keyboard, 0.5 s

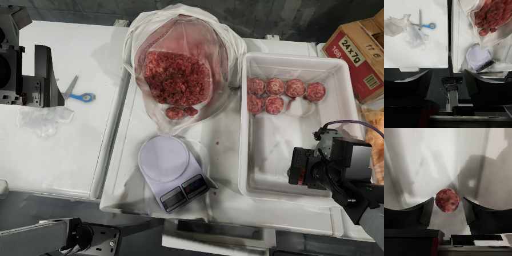R 331 654 119, 5 87 49, 99 0 -11, 78. L -305 381 220, 8 88 46, 99 -2 -14, 87. Camera 691, 0 93 37, 100 0 0

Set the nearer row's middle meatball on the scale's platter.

R> a9 r51 w52 i5 q8 l1
